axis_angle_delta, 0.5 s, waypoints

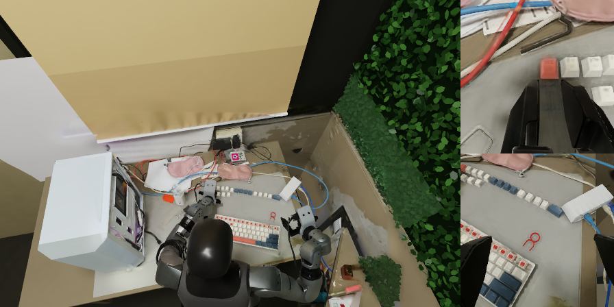R 241 -266 195, 71 36 -60, 42 -91 -5, 82. L 394 66 23, 74 -8 -67, -10 -99 0, 18. Camera -83 -43 1145, 52 3 -85, 7 -100 1

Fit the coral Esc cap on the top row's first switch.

right position: 0.0 0.0 0.0
left position: 0.5 0.0 0.7; rotation: -0.26 -0.92 0.29 1.2; gripper: 1.8
